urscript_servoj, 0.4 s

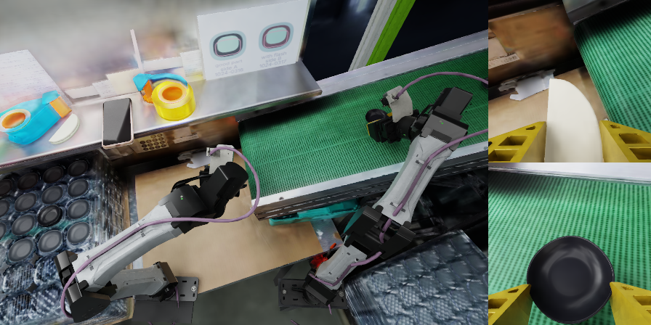R joints -35 108 128 -72 -38 -52, 417 -400 344, 75 22 -62, 41 -89 19, 54. L joints -52 70 71 -45 -39 -31, 279 43 291, 84 -5 -54, -6 -100 -1, 37. Camera -90 -33 927, 52 3 -85, 3 -100 -2
servoj([-0.6110, 1.8913, 2.2393, -1.2521, -0.6577, -0.9029]) # right
rq_move(108) # right
servoj([-0.9094, 1.2197, 1.2378, -0.7826, -0.6883, -0.5334]) # left
rq_move(154) # left

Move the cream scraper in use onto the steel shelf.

servoj([-0.5387, 1.7696, 2.1053, -1.3426, -0.7122, -1.0034]) # right
rq_move(126) # right
servoj([-0.8713, 1.3279, 1.4972, -0.9060, -0.6108, -0.4456]) # left
rq_move(172) # left
